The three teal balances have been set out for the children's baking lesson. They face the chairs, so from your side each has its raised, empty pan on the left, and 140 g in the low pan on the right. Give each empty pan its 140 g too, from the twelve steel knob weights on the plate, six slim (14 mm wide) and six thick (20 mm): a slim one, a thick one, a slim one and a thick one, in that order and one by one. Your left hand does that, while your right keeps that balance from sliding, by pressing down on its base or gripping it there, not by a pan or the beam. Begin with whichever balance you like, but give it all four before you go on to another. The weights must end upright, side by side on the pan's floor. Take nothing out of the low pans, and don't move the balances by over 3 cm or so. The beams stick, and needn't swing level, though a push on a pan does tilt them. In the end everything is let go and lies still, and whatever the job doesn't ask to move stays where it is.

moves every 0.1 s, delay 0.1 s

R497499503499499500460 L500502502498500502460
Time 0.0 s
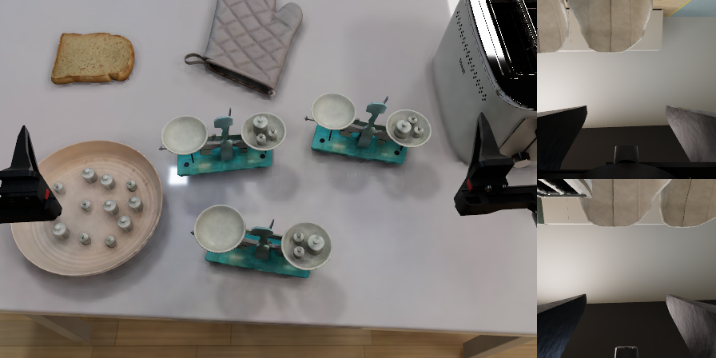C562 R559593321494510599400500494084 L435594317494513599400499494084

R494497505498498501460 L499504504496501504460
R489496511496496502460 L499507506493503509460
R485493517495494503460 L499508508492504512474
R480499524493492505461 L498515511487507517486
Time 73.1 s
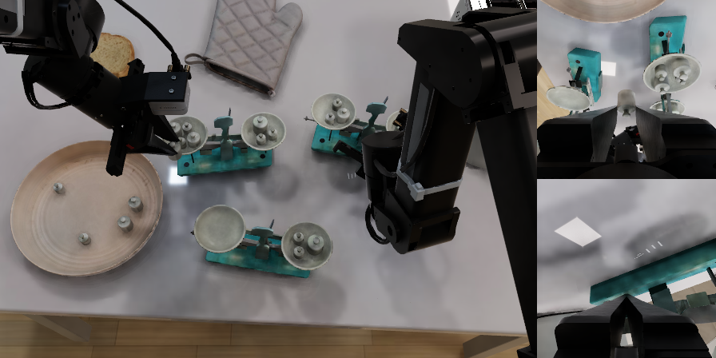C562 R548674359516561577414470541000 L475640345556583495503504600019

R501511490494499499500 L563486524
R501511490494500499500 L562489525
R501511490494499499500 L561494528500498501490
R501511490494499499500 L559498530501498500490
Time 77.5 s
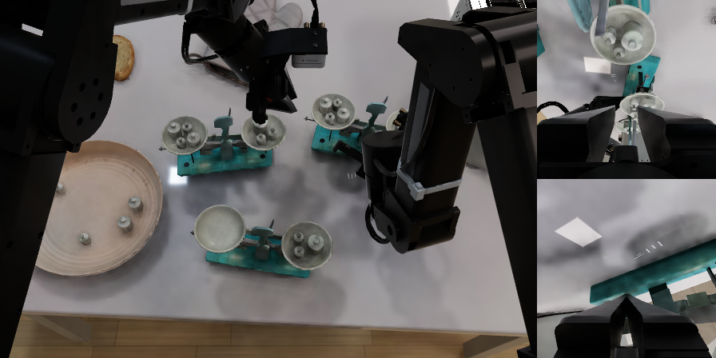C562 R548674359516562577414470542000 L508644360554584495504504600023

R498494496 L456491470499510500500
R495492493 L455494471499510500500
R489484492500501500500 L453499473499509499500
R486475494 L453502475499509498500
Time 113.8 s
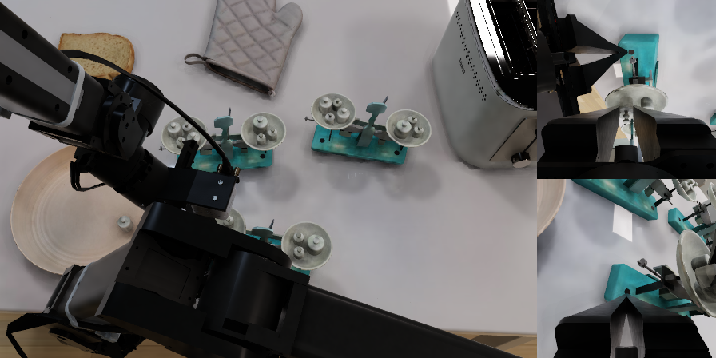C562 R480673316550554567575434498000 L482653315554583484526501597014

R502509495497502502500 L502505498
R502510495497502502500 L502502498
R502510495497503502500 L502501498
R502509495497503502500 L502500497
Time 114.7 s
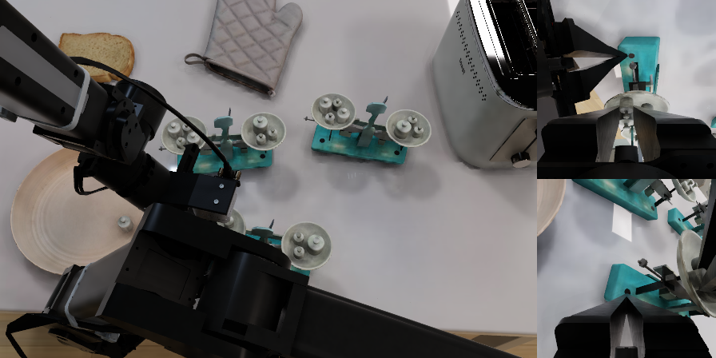C562 R480673316550554567575434498000 L483655315554583484526502597014

R502509495497503502500
R502509495496503502500
R502510495496502502500 L501500499500500499514
R502510495497503502500
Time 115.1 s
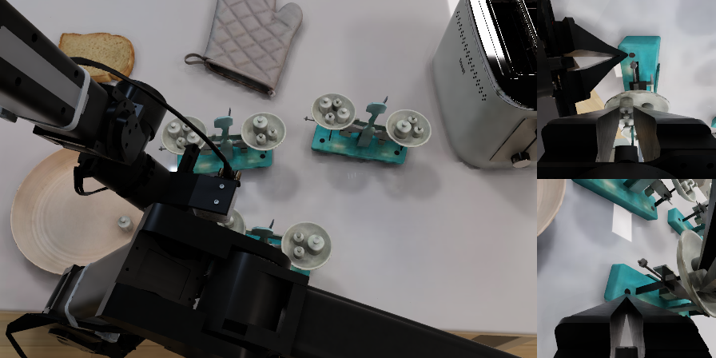C562 R480673316550554567575434498000 L483655315555582484526501597018

R502509495497503502500 L500499500
R502509495497503502500 L500498501500500500492
R502510495497503502500 L498488501500500500491
R502510495497503502500 L497479501500500500494
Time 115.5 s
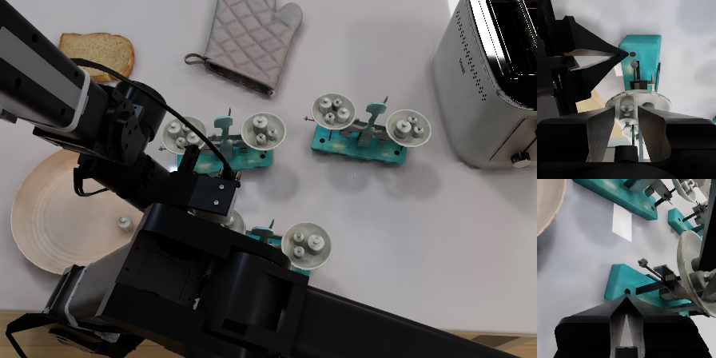C562 R480673316550554567575433498000 L483654315555582484526502597021

R502509495497503502500 L490478507500500501500
R502509495497502502500 L484482510498501502500
R502510495496502502500 L467490516497502503511
R502510495497503502500 L455497520496503504511
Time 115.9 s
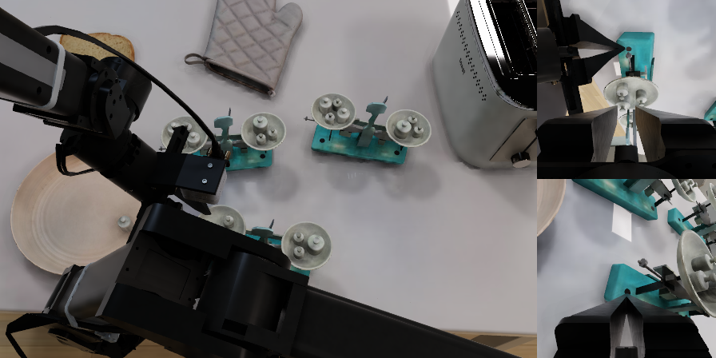C562 R480673316550554567575434498000 L479647318554582483525503597020

R502509495497503502500 L442508519496503503507
R502509495497503502500 L436514517498504502500
R502509495497503502500 L438522513500503500500
R502510495497503502500 L443527511502503499500
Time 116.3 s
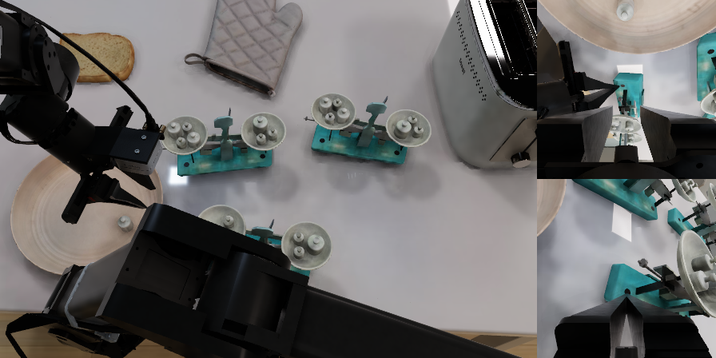C562 R480673316550554567575433498000 L457650327554582481524507597028

R502509495497502502500 L459531505503503499500
R502509495497502502500 L472532501504502499500
R502509495496503502500 L488527499503502499500
R502509495497503502500 L496520499503501500500
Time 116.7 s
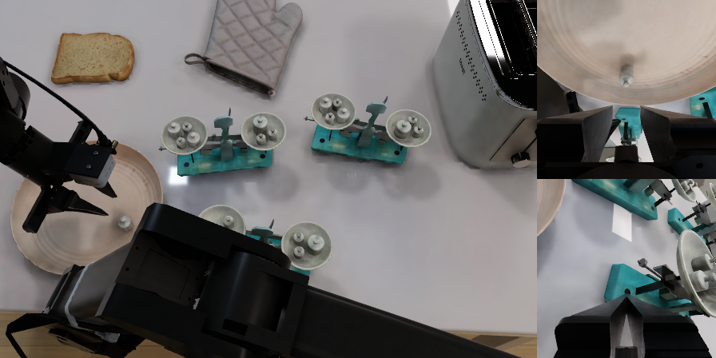C562 R480673316550554567575434498000 L443663328556581484524503597028

R502510495497503502500 L501510500
R502510495497502502500 L500504499
R502509495497502502500
R502509495497502502500 L500500498
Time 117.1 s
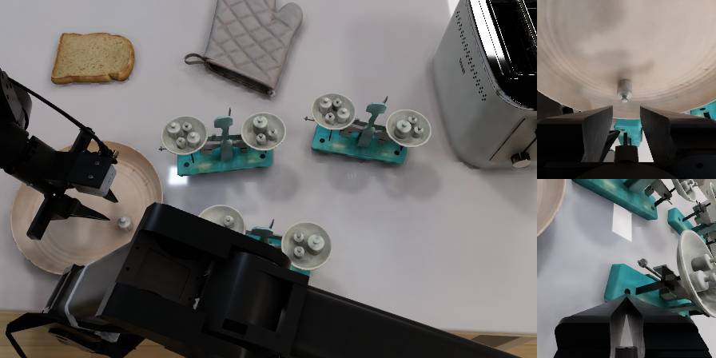C562 R480673316550554567575434498000 L443666329556582485525500597028

R502509495497503502500 L499500498
R502510495496503501500 L500500498
R502509495496502502500 L499500498
R502509495497502502500 L499500498
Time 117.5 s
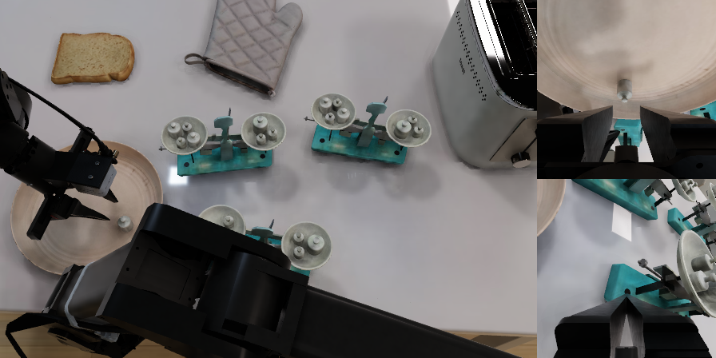C562 R480673316550554567575434498000 L443666329556582485525500597028

R502510495497503502500 L500500498
R502509495497503502500
R502509495497502502500
R502510495497502502500
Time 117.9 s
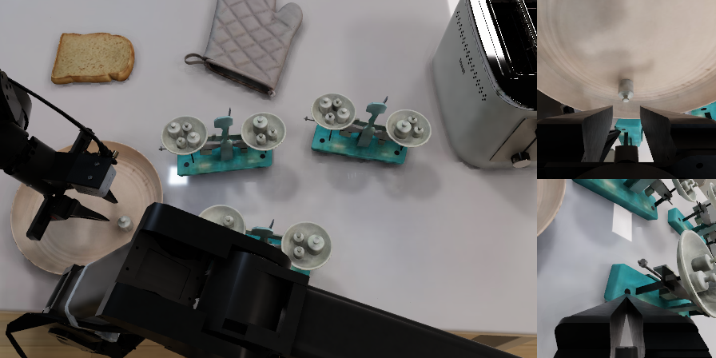C562 R480673316550555567575434498000 L443666329556582485525501597028

R502510495497503502500
R502509495497503502500
R502509495497502502500 L502504499
R502510495497502502500 L504508498
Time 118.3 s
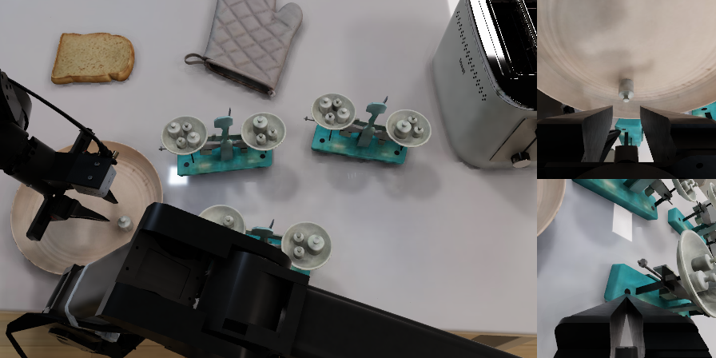C562 R480673316550555567575434498000 L443666328556582485525501597029

R502510495497503501500 L506513499
R502509495497503501500 L507515500
R502509495497502502500 L507513500
R502510495497502502500 L506511501
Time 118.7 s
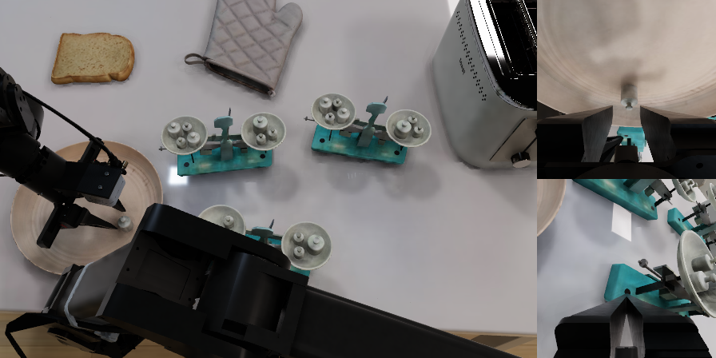C562 R480673316550554567575433498000 L446670327555582483526502596029

R502509495497502502500 L504507502
R502509495497503502500 L503504502
R502509495497503502500 L502502502
R502510495497502502500 L502502502
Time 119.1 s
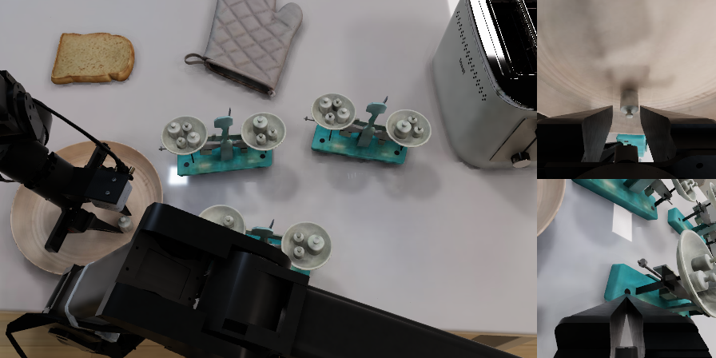C562 R480673316550554567575434498000 L447673327555582484526502596029

R502509495497502502500 L502501502500499499483
R502509495497502502500 L501499502500499499483
R502509495496503501500 L501499503501499499490
R502509495496503501500 L501499502500499500493
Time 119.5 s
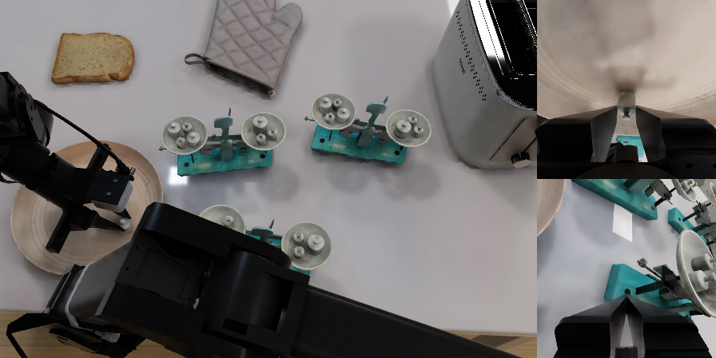C562 R480673316550555567575434498000 L447673327555582484526502597019

R502510495497503502500 L501499502500499500493
R502510495497502502500 L501499502500499500493
R502509495497502502500 L501499502
R502509495497502502500 L500499502
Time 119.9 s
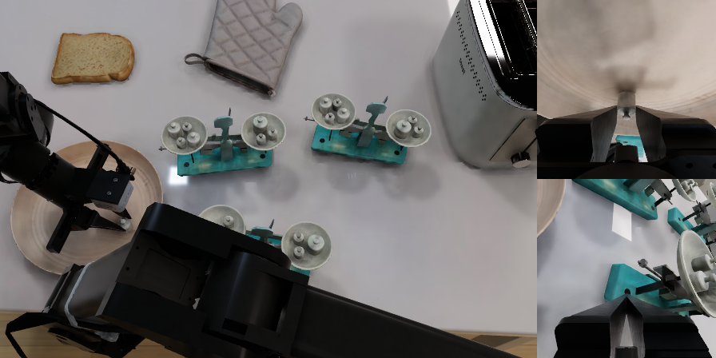C562 R480673316550555567575434498000 L447673327555582484526502597019

R502509495497502502500 L500499502
R502509495497502502500
R502509495497502502500
R502509495497503501500
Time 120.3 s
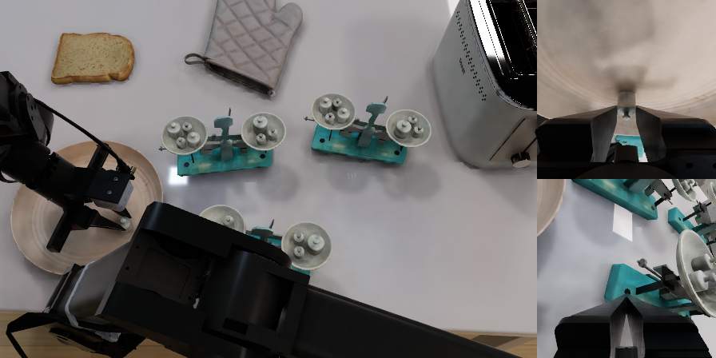C562 R480673316550555567575434498000 L447673327555582484525502597019

R502509495497503501500
R502509495497502502500
R502510495497502502500
R501510495497502502500
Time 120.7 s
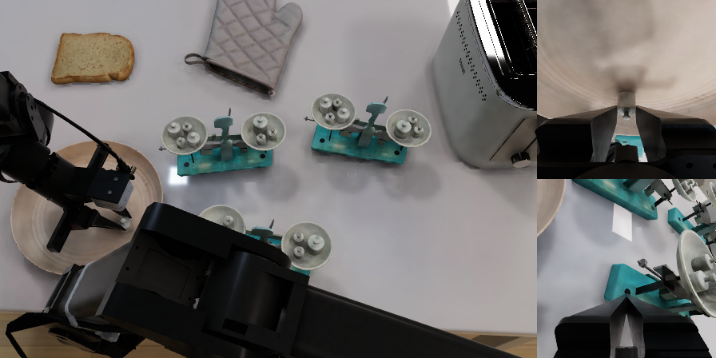C562 R480673316550555567575434498000 L447673327555582484525502597019

R502509495497502502500
R502509495497502502500
R502509495497502501500 L500492500
R501509495497503501500 L500485500
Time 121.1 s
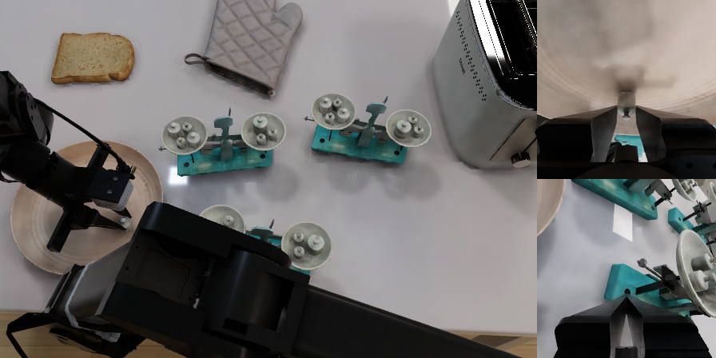C562 R480673316550555567575434498000 L447673327555582484525502597019

R502509495497503502500 L503472498
R502509495497502502500 L506463495
R502510495497502502500 L518454493
R502510495497502502500 L530450490
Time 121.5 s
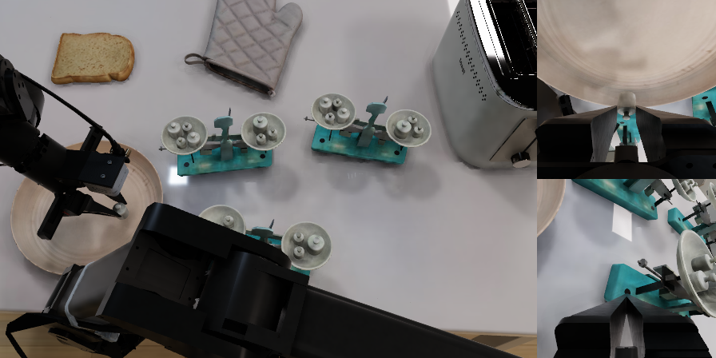C562 R480673316550554567575434498000 L448661328555582486525500597019

R502509495497502502500 L542454487
R502509495497503502500 L547459487
R502509495496503501500 L548470487
R502509495496503502500 L548478488
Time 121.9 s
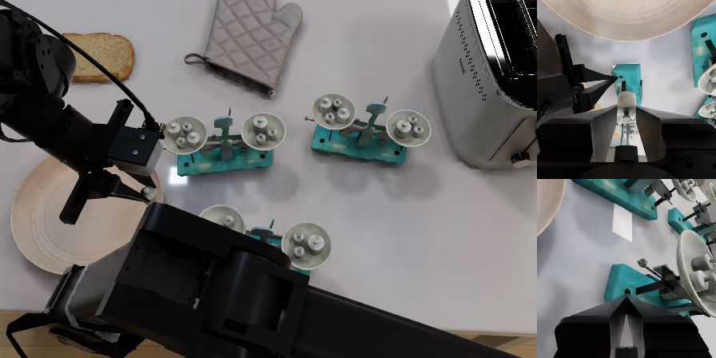C562 R480673316550554567575434498000 L464643325555582485527500596019

R502509495497502502500 L541492490
R502510495497502502500 L537500493
R502509495497503502500 L525513497
R502509495497503502500 L517521500
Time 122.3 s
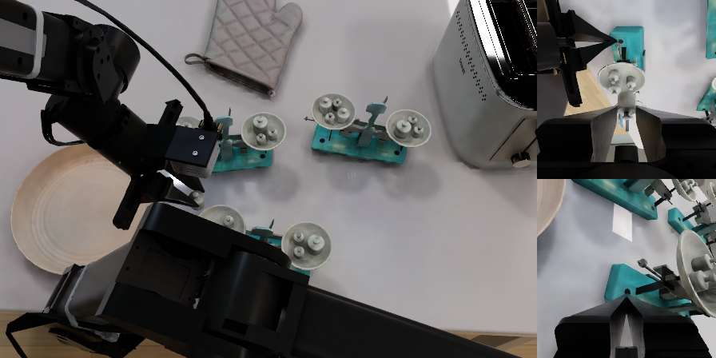C562 R480673316550555567575434498000 L480640321555582483526502596019

R502510495497502502500 L507525501
R502510495497502502500 L503524501
R502509495497502502500 L500519503
R502509495497503501500 L500516502
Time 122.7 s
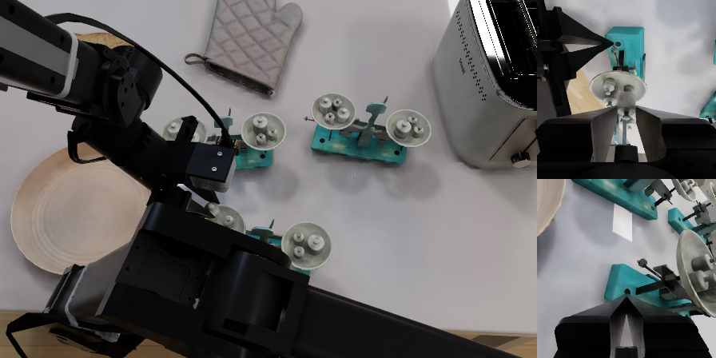C562 R480673316550555567575434498000 L483648321555582484525503597019

R502509495496503501500 L500512501
R502509495497502502500 L500510501
R502510495497502502500 L500508501
R502510495497503502500 L500507500
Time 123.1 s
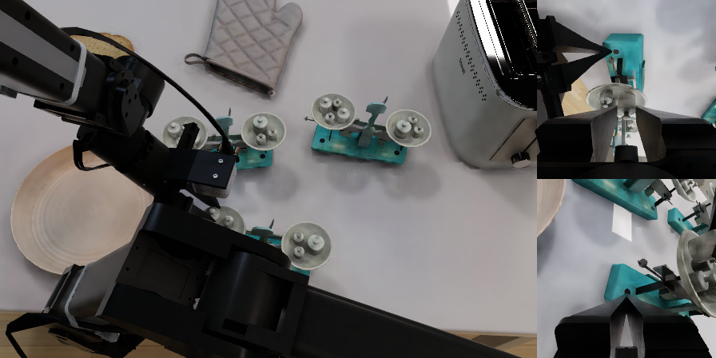C562 R480673316550554567575434498000 L483652321555582484525502597019

R502509495497503502500 L500505500
R502509495497502502500 L500504500
R502510495497502502500 L500503500
R502510495497502502500 L500503500
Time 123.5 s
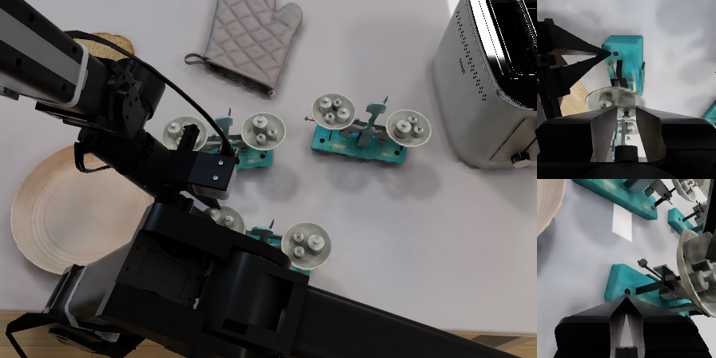C562 R480673316550554567575434498000 L483653321555582484525502597019

R502509495497503502500 L500503500
R502509495497503502500 L500503500
R502509495496503502500 L500502500
R502510495496502502500
